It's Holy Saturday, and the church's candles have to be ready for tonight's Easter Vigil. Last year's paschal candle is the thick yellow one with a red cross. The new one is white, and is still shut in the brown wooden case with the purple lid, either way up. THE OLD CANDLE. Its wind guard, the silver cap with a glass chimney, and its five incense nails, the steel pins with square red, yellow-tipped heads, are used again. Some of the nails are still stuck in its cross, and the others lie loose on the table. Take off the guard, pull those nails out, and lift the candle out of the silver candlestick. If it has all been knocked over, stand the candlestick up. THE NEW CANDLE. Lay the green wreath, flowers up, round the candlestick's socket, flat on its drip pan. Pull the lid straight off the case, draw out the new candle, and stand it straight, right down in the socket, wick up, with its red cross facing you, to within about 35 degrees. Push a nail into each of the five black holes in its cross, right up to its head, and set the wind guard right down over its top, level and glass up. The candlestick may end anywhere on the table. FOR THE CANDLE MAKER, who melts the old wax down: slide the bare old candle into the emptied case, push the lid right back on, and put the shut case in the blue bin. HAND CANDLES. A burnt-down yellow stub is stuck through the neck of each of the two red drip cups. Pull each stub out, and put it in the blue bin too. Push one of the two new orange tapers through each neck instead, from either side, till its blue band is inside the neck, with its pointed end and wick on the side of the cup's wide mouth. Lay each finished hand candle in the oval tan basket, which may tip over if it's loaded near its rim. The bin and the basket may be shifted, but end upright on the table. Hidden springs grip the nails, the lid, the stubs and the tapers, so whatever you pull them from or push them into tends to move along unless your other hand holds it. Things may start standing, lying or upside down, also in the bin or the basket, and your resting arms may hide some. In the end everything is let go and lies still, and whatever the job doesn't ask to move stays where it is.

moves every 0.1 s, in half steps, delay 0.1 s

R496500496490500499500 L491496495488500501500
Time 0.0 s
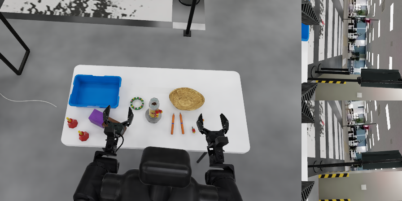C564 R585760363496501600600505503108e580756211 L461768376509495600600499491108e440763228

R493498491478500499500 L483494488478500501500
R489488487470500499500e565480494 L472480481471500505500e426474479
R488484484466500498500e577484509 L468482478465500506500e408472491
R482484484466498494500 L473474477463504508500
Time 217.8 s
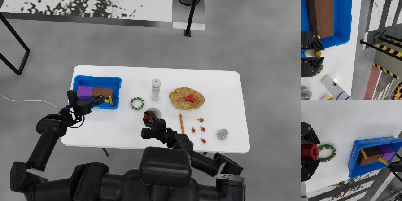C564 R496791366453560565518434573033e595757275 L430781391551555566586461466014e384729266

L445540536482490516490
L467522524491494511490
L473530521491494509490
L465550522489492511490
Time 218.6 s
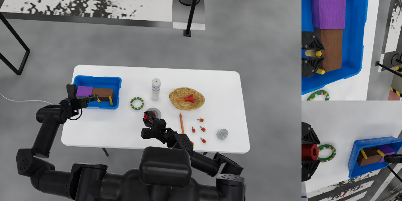C564 R496791366453560565518434573033e595757275 L417799400536572560593471479014e388731280

L498530504
L498528504
L500530500
L500516500
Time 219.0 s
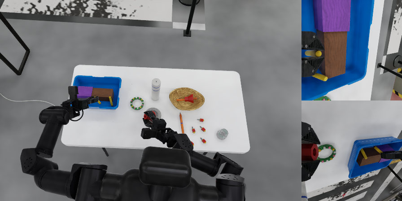C564 R496791366453560565518434573033e595757275 L416804400535572560594471480014e389733281

L500514500
L500514502
L500518500
L500516502
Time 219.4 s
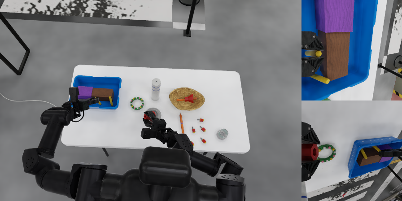C564 R496791366453560565518434573033e595757275 L417807400535572560593471480014e390735281

L498516502
L500514500
L500508500500498500521
L500504500500498500521
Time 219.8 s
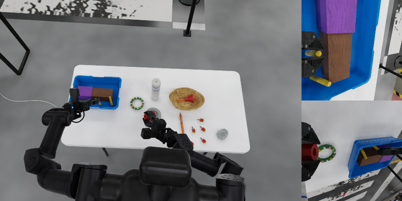C564 R496791366453560565518434573033e595757275 L416809400535572560594471480015e391736281

L500502500500500500518
L500500502500500500508
hold
hold
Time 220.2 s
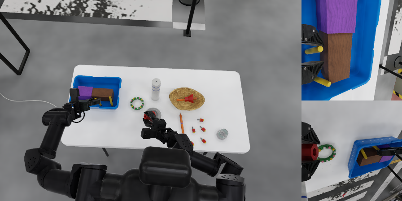C564 R496791366453560565518434573033e597757275 L416809400535572560594471480033e391736281

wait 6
R531500496502494498490 L499476494
R560498489505488495490 L495450489
R553502492503492494490 L493454495
R548502489502492496490 L499462494
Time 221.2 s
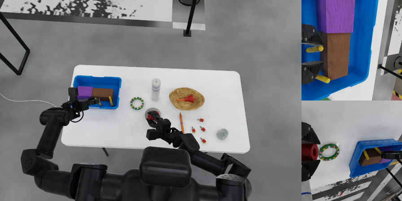C564 R504790365451559564512432572033e605753273 L415803399535572561594471480033e389733280

R556500484502488496490 L504462486
R580502487503488492490 L501450488
R554500490503492494490 L501466492
R551500492503492494490 L528480487496500500500
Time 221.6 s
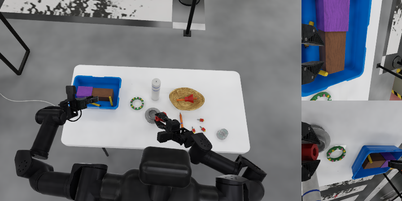C564 R516790363449560562504430571033e617746268 L416795397535572560594471480033e386730278

R558500485505486495490 L555486480490500501500
R580500489505488493490 L569480480492502501500
R555504492503492494490 L548482489
R553504492503492494490 L550486488496500500500
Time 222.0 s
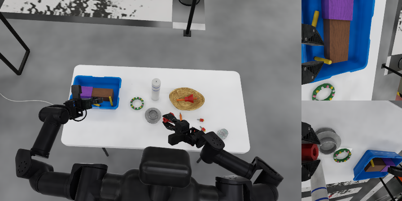C564 R527789360445560559496428569033e627736264 L426793394534575556594471482033e387730278

R562502485503488494490 L561490481490498499500
R582504489503488490490 L575484479492500499500
R557504493503494492490 L550486488
R555504492503494494490 L552490486494502499500
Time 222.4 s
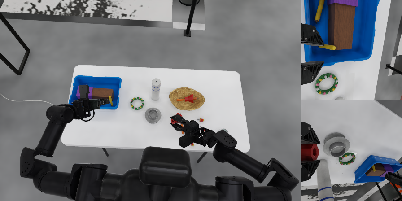C564 R539789358444561556487427567033e635725261 L437792390533578553594470485033e389734279

R560502485503488494490 L560490483492500499500
R582504489505488491490 L575486481492502499500
R557504493503492494490 L550492486
R555504492501492494490 L550492486494500499500
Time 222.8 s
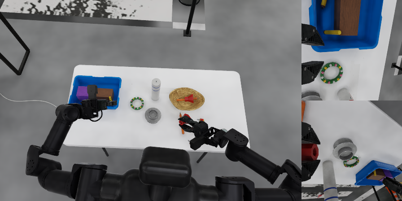C564 R550788356442561553479425563033e639715258 L448790386533581548594470487033e392737282

R564500487503488494490 L561494481492498501500
R582500491505488493490 L577494477492502499500
R557502497503494494490 L552494486
R555502496503494494490 L550496488494500499500
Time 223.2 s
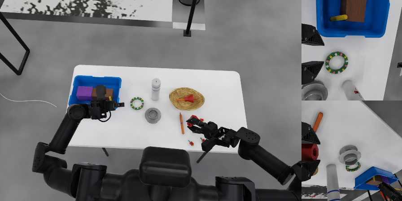C564 R562788353440563550472425560033e641708257 L460790382532584544595470489033e397741285

R562498489505488495490 L560498483492498501500
R584500492505488491490 L577498477492502499500
R557498497503494494490 L552496486
R547498497502494496490 L550498486494500499500
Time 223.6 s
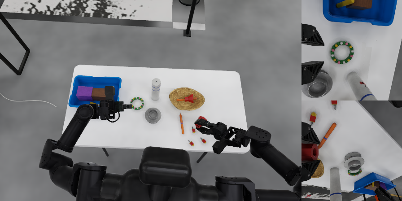C564 R573788351439564547464425555033e642704256 L471790379531587539595470491033e402745289

R547498491504490496490 L561502481490498501500
R561500495505492493490 L577504475490500499500
R542500499503496494490 L550502486
R518500502 L550504486494500499500
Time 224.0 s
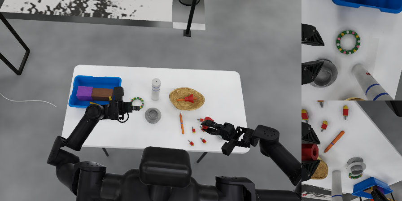C564 R582788350438564545459425551033e642702256 L482791375530589534595470494033e408749292

L558508483492500501500
L577510475490502499500
L548506483494500499500
L548506483494500499500e512496520
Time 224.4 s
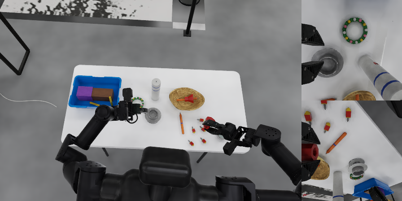C564 R582788350438565545459425551033e643702256 L493793371530591530595470496033e415752295

L556512482492498501500e519496524
L569516474490500501500
L548510481494500499500
L546512485494500499500
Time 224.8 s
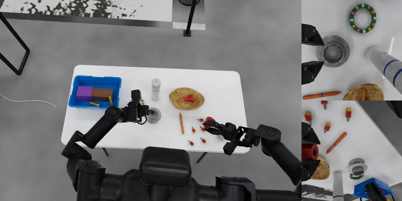C564 R582788350438564545459425551033e643702256 L505795368529592525596470498033e420752299

L556516484492498501500e527496525
L571520476490500501500e533494530
L544514485494502501500
L544516483494500501500
